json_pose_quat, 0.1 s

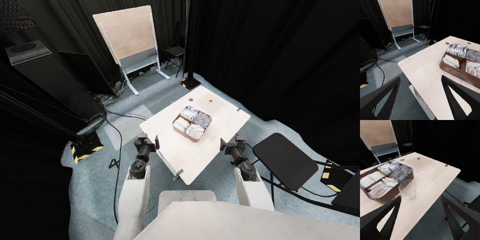R 438 -244 151, 93 -1 -38, -2 -100 -2, 89. L 449 249 171, 93 1 -36, 2 -100 2, 89. Base. Camera 160 58 771, 57 0 -82, 0 -100 -1
{"right": {"position": [0.438, -0.244, 0.151], "rotation": [0.005, -0.830, 0.015, -0.558], "gripper": 0.089}, "left": {"position": [0.449, 0.249, 0.171], "rotation": [0.001, 0.823, 0.013, 0.568], "gripper": 0.089}, "base": [0.000, 0.000, 0.000]}

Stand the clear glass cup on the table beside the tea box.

{"right": {"rotation": [0.005, -0.829, 0.015, -0.559]}, "base": [0.009, -0.004, 0.019]}
